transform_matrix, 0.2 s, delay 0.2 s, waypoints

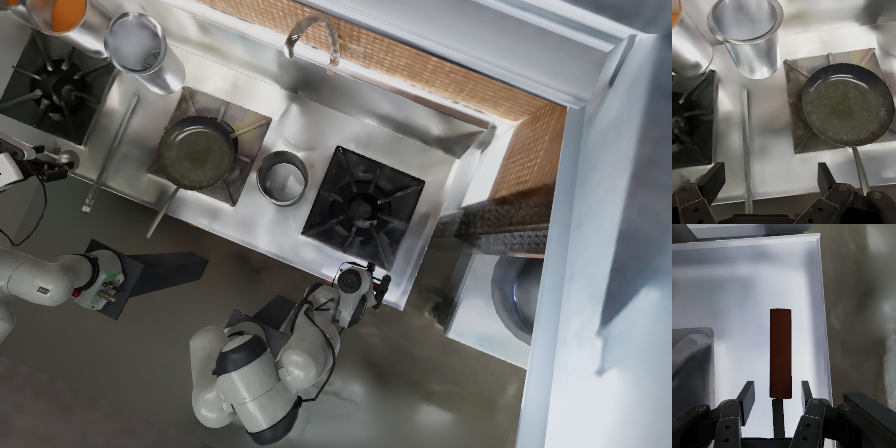R 395 -611 17, -1 -24 -97, -100 -3 1, 48. L 349 355 389, 47 2 -88, -4 -100 -5, 87. Camera 470 -450 1383, 5 3 -100, 44 -90 0
right matrix: 0.035 -0.999 -0.005 0.395 -0.969 -0.033 -0.244 -0.611 0.244 0.013 -0.970 0.017; gripper: 0.048
left matrix: 0.879 -0.042 0.475 0.349 -0.059 -0.998 0.021 0.355 0.473 -0.046 -0.880 0.389; gripper: 0.087

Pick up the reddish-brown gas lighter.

right matrix: 0.028 -1.000 0.006 0.400 -0.966 -0.029 -0.256 -0.615 0.256 0.001 -0.967 0.012
